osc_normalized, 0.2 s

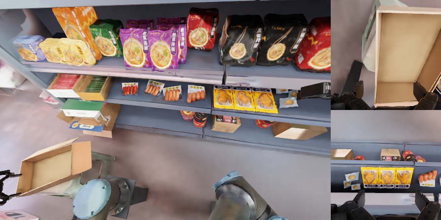R 368 -363 418, 46 0 -89, 0 100 0, 88. L -34 789 63, 32 -36 -88, 83 56 8, 88. Camera 71 0 761, 51 16 -85, 17 -98 -9

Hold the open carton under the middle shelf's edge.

[0.000, 0.000, 0.000, 0.000, 0.000, 0.000, -1.00, -0.120, 0.005, -0.099, 0.001, -0.044, -0.049, -1.00]
